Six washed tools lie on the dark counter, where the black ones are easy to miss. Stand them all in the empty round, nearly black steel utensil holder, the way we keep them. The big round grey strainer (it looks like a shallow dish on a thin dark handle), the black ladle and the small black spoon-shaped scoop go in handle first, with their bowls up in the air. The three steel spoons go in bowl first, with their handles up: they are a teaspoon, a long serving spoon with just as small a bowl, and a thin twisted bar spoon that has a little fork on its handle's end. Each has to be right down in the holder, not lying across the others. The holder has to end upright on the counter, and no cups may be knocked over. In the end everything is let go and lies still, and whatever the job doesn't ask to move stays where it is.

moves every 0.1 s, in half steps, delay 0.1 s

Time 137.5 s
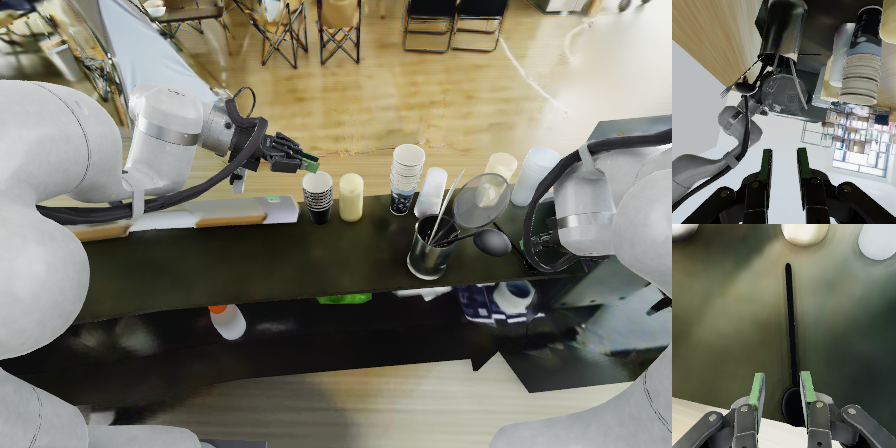C552 R629694381483587546595502532037e593559286 L491626387590544497492523597026e426550276

R511504515 L487504483494506503500
R507506511 L487504483496506504500
R507506509 L487504485496506506500
R507506507 L489504485496506506500
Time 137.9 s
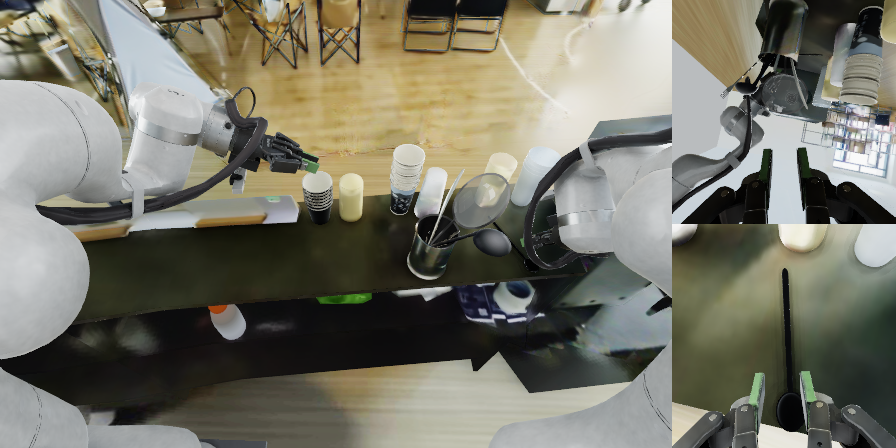C552 R629694382483587547595501532037e593559286 L491626387590544497492523597026e426550276

R507504507 L489504485496506506500
R506504504 L489504485496506506500
R506502504 L489504485496506506500
R506502503 L491502487496504504500
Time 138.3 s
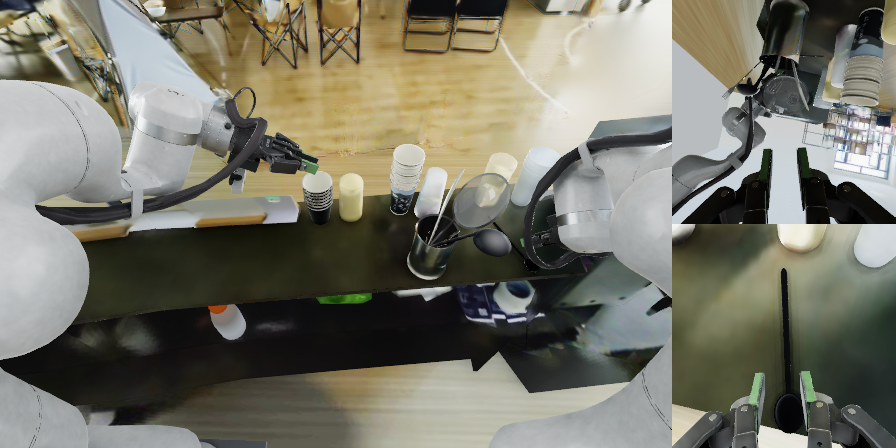C552 R630695383483587546595501532037e593559287 L490626386589545495493523597026e426550276

R506502503 L493500493
R504502502
R504502502
R504502504
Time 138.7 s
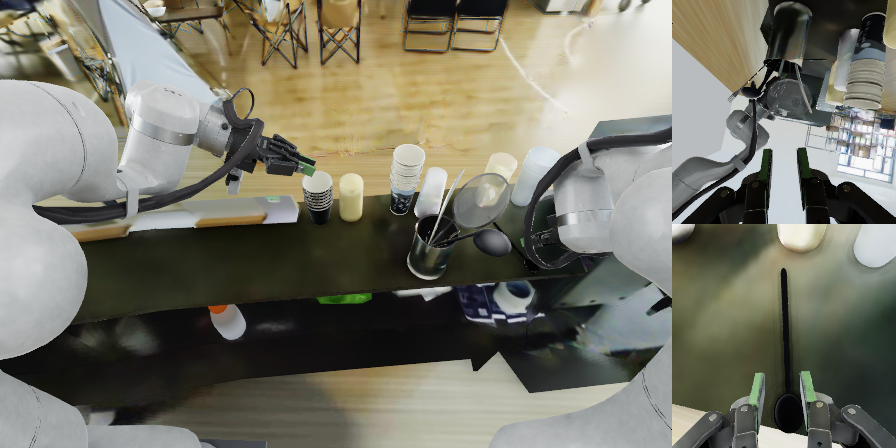C552 R630695383483587546595501532037e593559287 L489626385589546494494524597026e426550276

R504502502
R504502502
R506502503
R506502503
R506502503
R504502502
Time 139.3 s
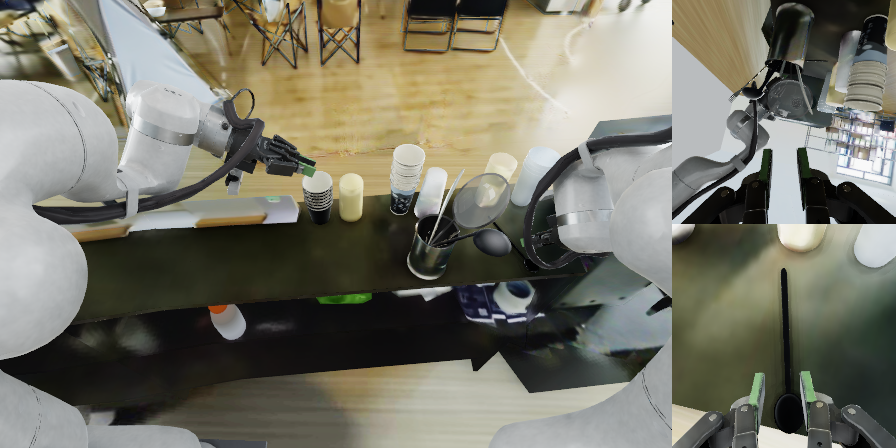C552 R630695383483587546595501532037e593559287 L489626384589546494494525597026e426550276

R504500502
R504500504
R504500504
R504500502
R502502502
hold
R504528502
R504550502
R506564503
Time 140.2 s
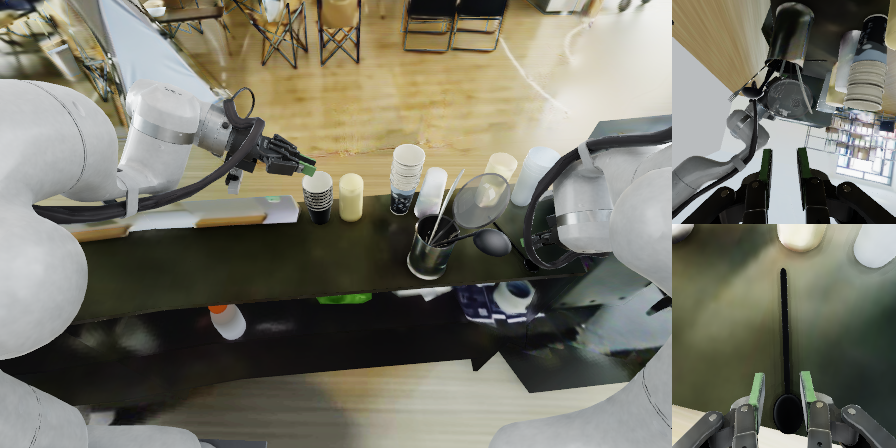C552 R630696383484587547595500533037e594561288 L489626385588546494494525597026e426550276

R506562504
R507554507
R507542509
R507532509
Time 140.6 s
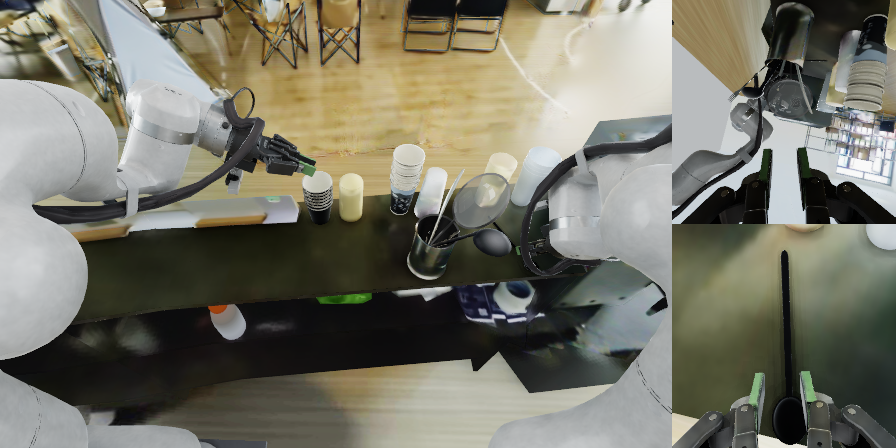C552 R630705382483587546594501533037e595564292 L489626385588546494494525597026e426550276

R507526509
R505516508
R505516508
R503516506
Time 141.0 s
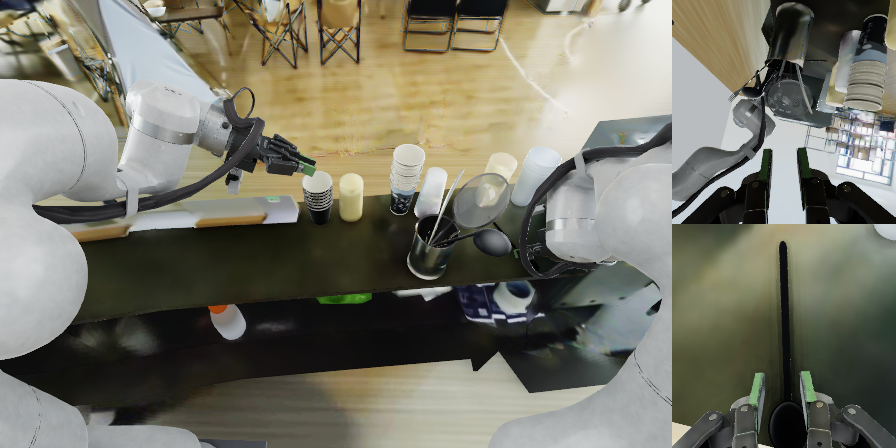C552 R630709382483587546594501533037e597566295 L489626385588546494494525597026e426550276

R503516506
R504514504
R506512504
R506508504
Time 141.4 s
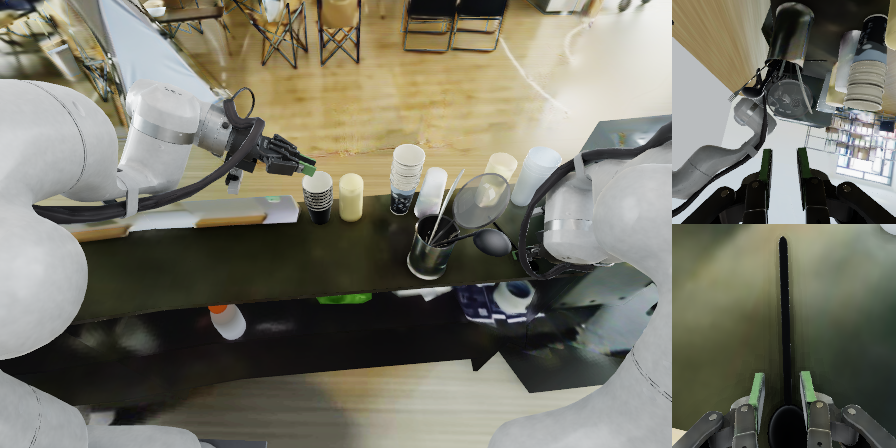C552 R630711382483587546594501533037e597568296 L489626385588546494494525597026e426550276

R505506506
R503504506
R503502506
R504500504
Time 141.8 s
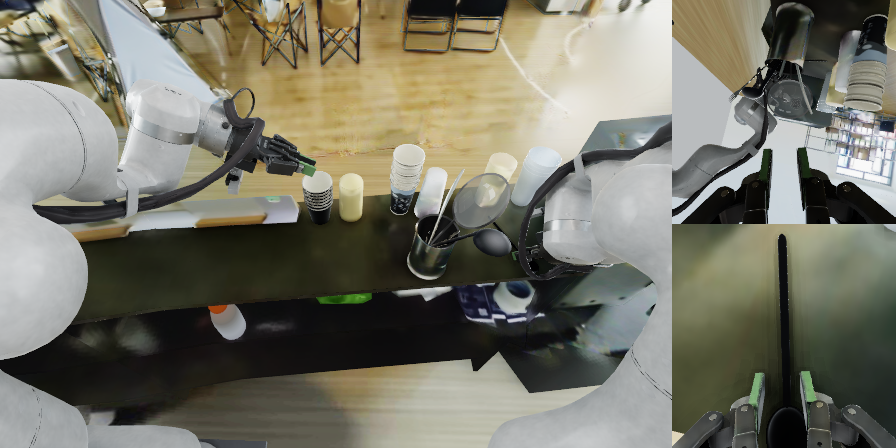C552 R630712383483587546594501533037e598568297 L489626385588546494494525597026e426550276

R504500504
R504500502
R504500502
R504500502
R504500502
R504500504
R504500504
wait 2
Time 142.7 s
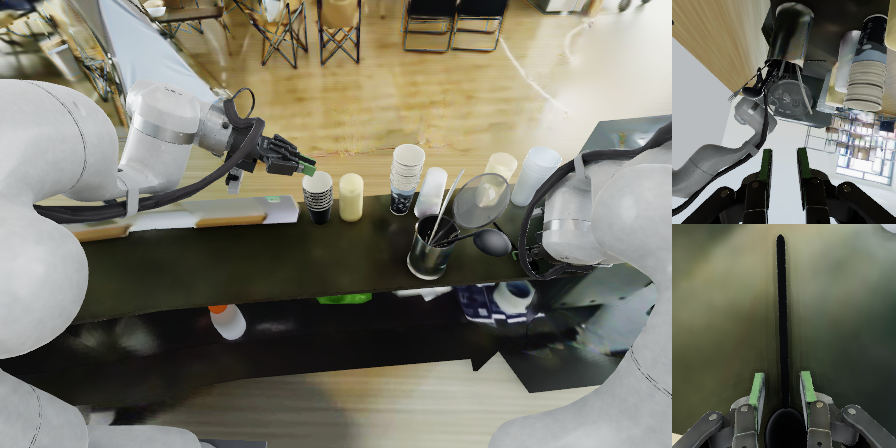C552 R631712383484587546595500533037e598568297 L489626385588546494494525597026e426550276

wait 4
R500500500500502500464
R500500500500502500464
R498500500500502500468
R498500498500500500478
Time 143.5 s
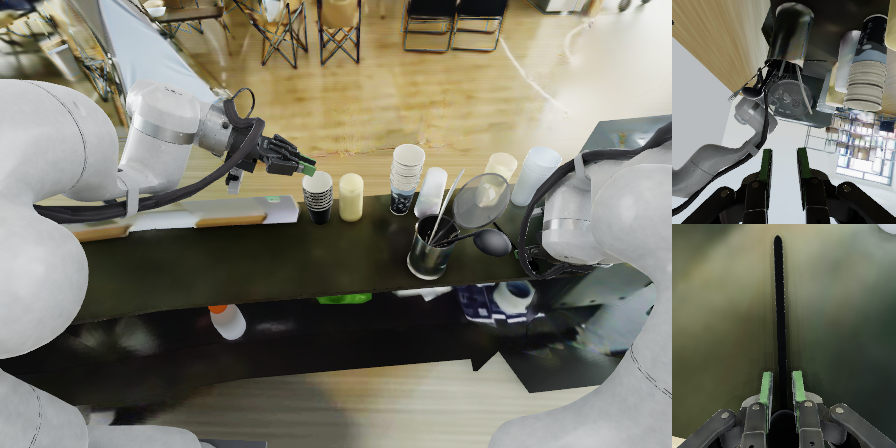C552 R631712383484587547595500532012e598569297 L489626385588546494494525597026e426550276

R498500498500500500489
R500500498500500500494
R500500498500500500494
R500500498500500500494
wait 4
R501454492
R503408486
R502362482
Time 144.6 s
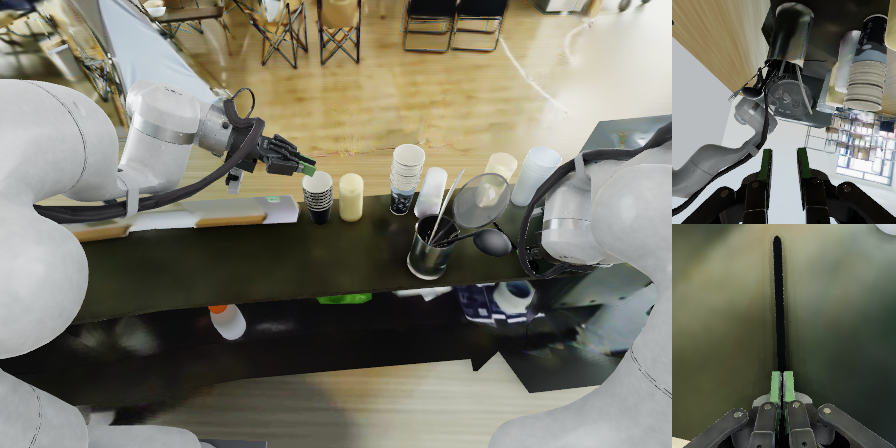C552 R631710384485587547595499532007e597566295 L489626385588546494494525597026e426550276

R494330471
R485364467
R469366461496498506494
R461368459490496503494
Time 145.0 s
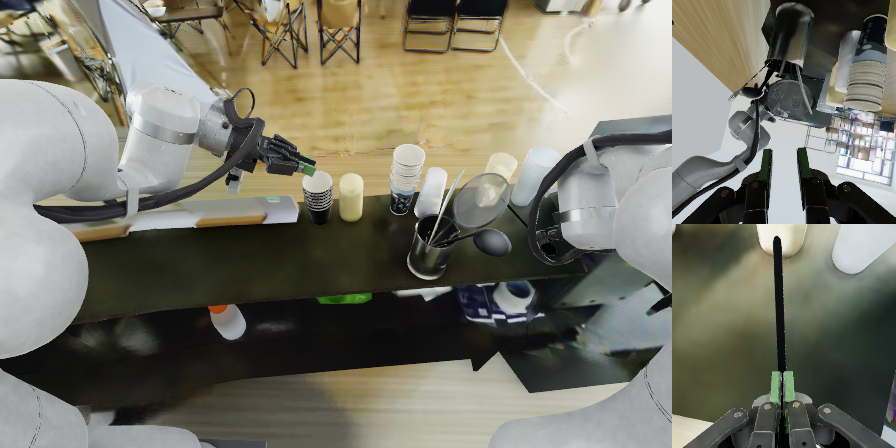C552 R635689385488586549595496531007e593558284 L489626385588546494494525597026e426550276

R457358460482494496494
R451346464479494490494
R443340465475492484494
R437344463472492480494
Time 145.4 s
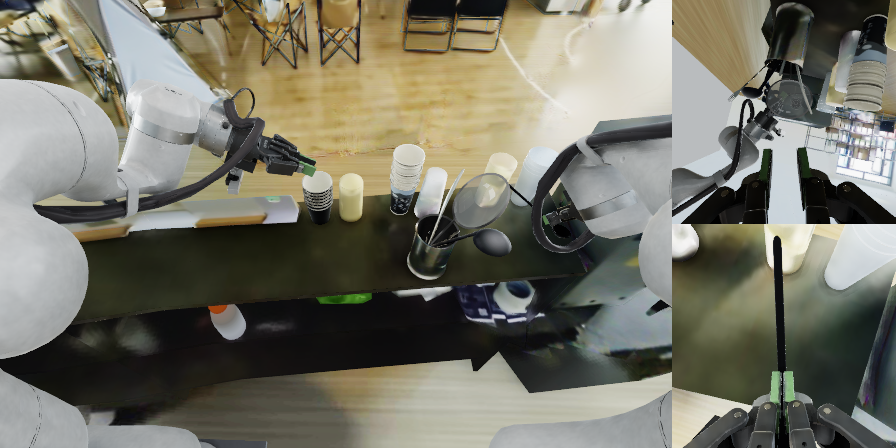C552 R632668385493590542593491536007e588551271 L489626385588546494494525597026e426550276

R435350462468492475494
R437356463464494473494
R436360470462494471494
R436364478462494471494
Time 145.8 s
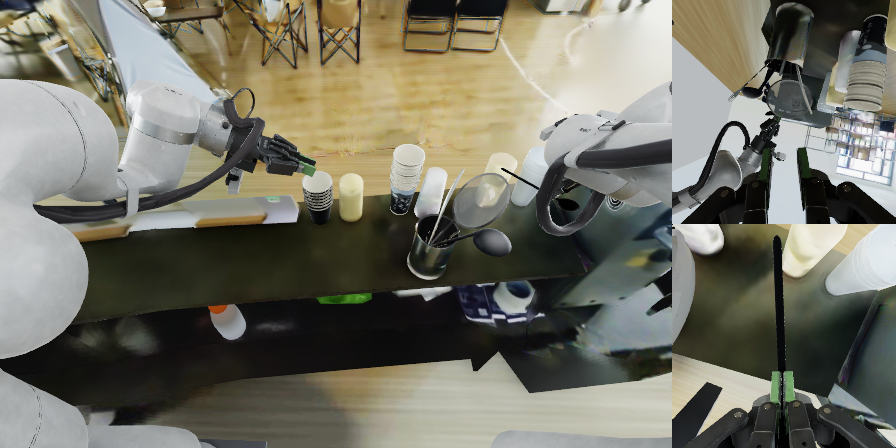C552 R622645383503595530588484545007e583547259 L489626385588546494494525597026e426550276

R431370484461494469494
R431376486459494466494
R425384490457494462494
R422388491457496462494
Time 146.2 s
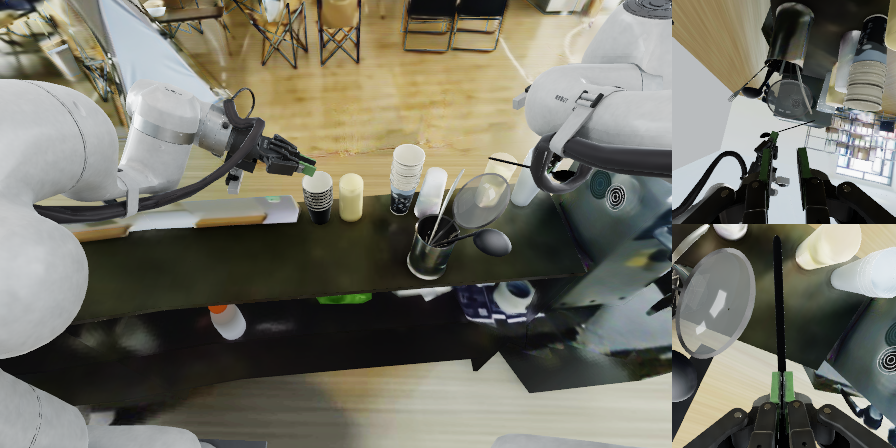C552 R608626383515598514581480555007e580547256 L490626385588546494494525597026e426550276

R418400497455496460494
R418410501455496460494
R423430504457498462494
R431444506459500464494
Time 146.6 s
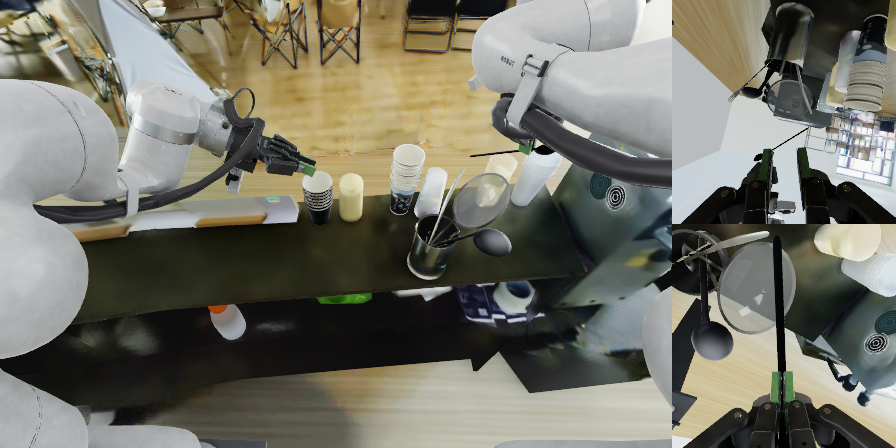C552 R591612381530595497572480567007e577548264 L490626385588546494494525597026e426550276

R449458508467502469494
R451468504467502467494
R446476499465502465494
R458480498470504469494
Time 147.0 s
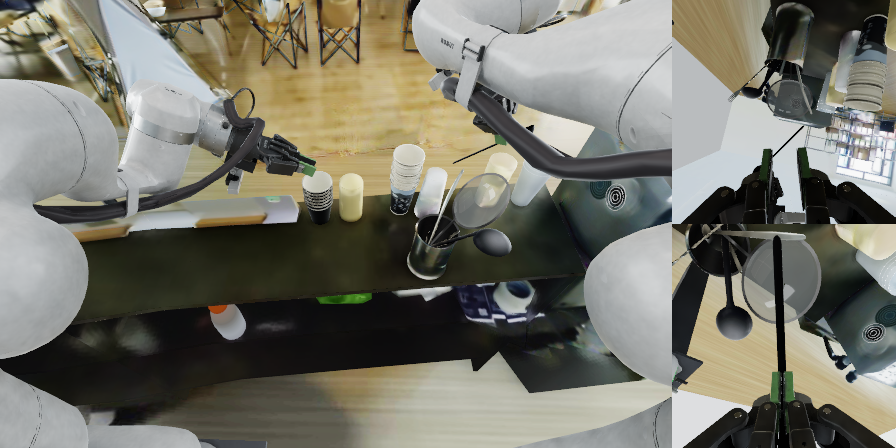C552 R580608381541589483565484574007e573553276 L490626385588546494494525597026e426550276

R452496496470504469494
R451510492467502467494
R467508491474504470494
R471526489480504472494
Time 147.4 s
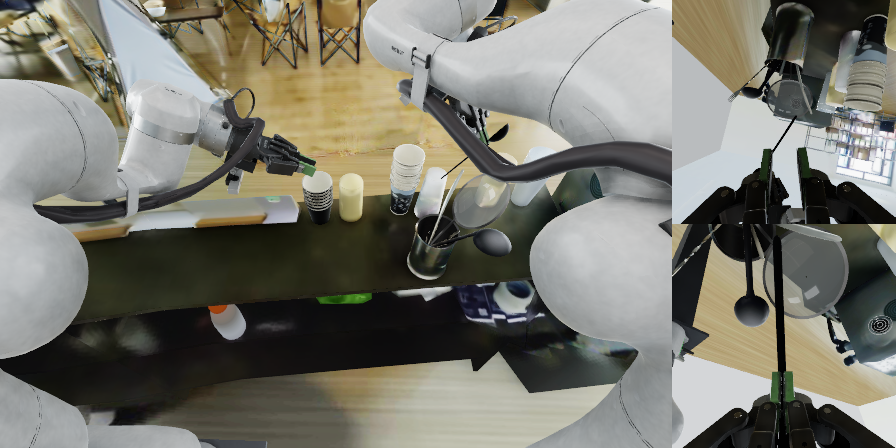C552 R570611380550581471561491579007e569559287 L490626385588546494494525597026e426550276

R479540486486506477494
R486546479488508477494
R494532477492508479494
R502530476498508480494
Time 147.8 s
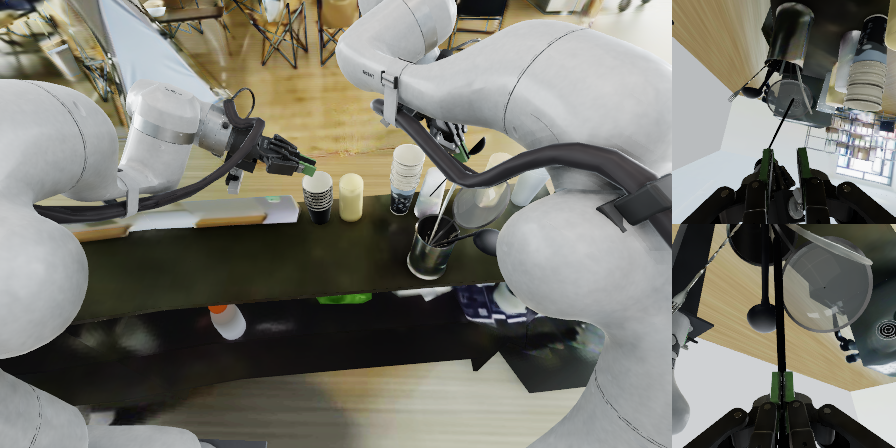C552 R564620379554577465559495581007e566563293 L490626385588546494494525597026e426550276

R510526475502508482494
R516524475504508482494
R516522479505506484494
R516520479507506485494
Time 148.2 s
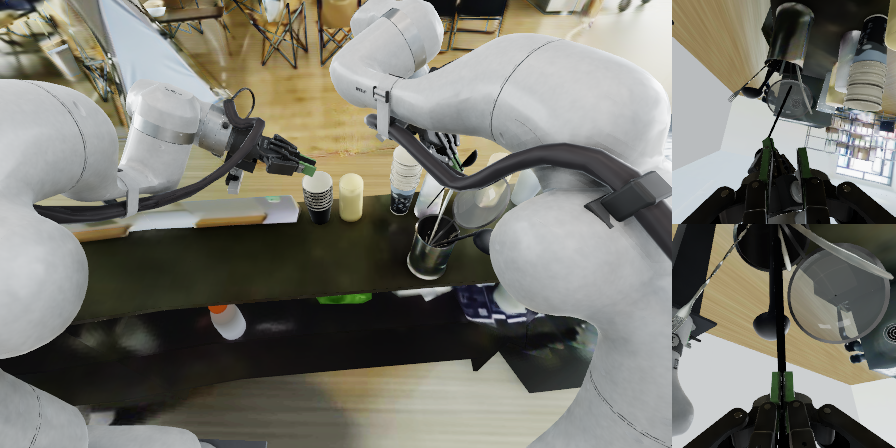C552 R563626377555575463559496580007e565564294 L490626385588546494494525597026e426550276

R516514481507506487494
R516508481507506487494
R516504481507506487494
R516502481507508489494
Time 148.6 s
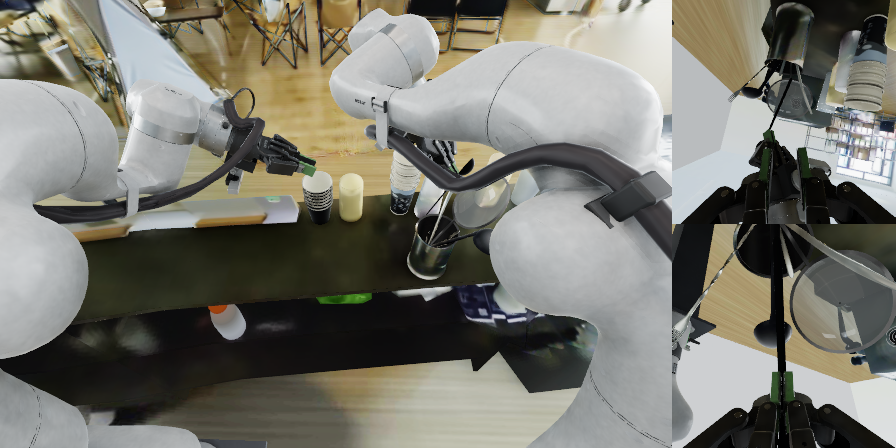C552 R563631377556574463559496581007e565564294 L490626385588546494494525597026e426550276

R516504479509508489494
R516498481509506489494
R516494481507506489494
R516488481507508489494
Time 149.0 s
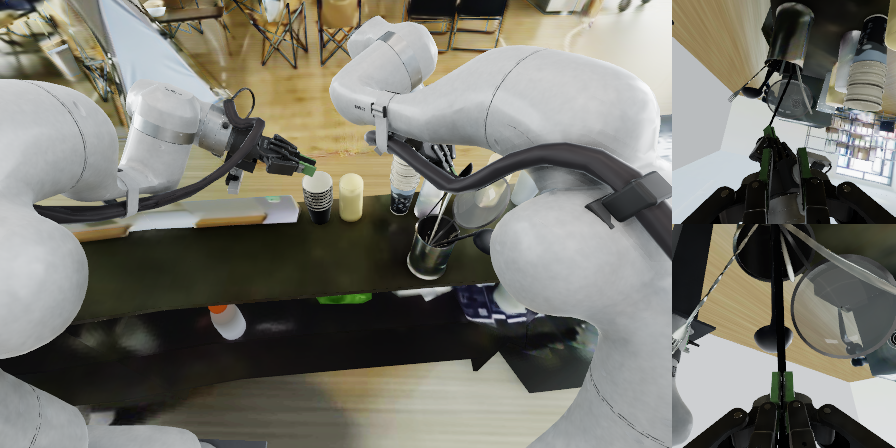C552 R563633376556574463559495581007e565564294 L490626385588546494494525597026e426550276

R515486483507508489494
R515486485507508489494
R515486485507508491494
R515486485507506491494
R515486485507506491494
R515486485507506491494
R515486485507506491494
R515486483507508491494
R515486485507506491494
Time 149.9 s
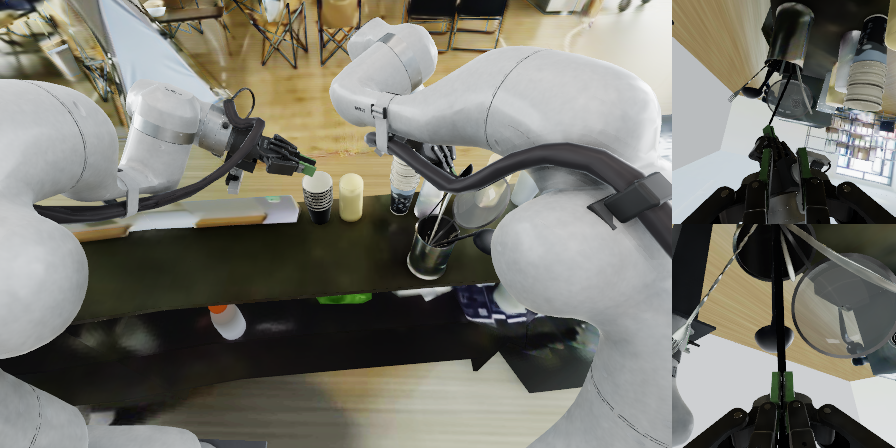C552 R563632376557574463560494580007e565563293 L490626385588546494494525597026e426550276

R515488489505504492494
R512492495505502492494
R512496497504502494494
R512496499503502494494
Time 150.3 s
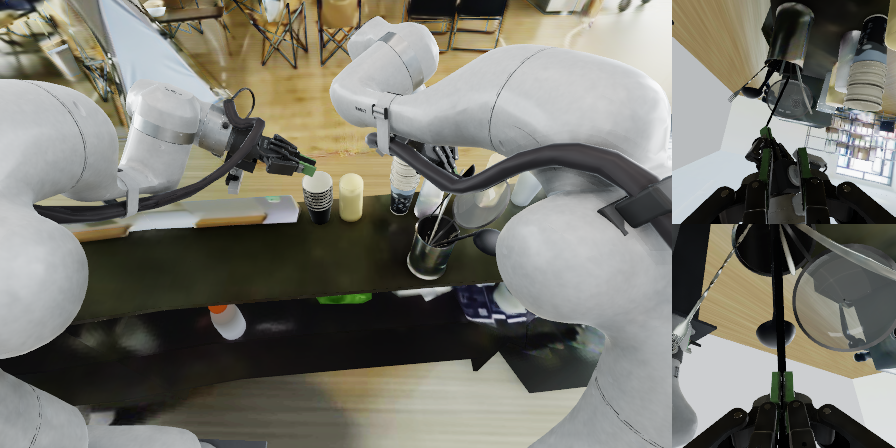C552 R564631375557573463561493579007e565562292 L490626385588546494494525597026e426550276

R512496499503502494494
R512496499503502494494
R512496499503502494494
R512496499503502494494
R512494501503502494494
R512494501503502494494
R510494501503502494494
R510494501503502494494
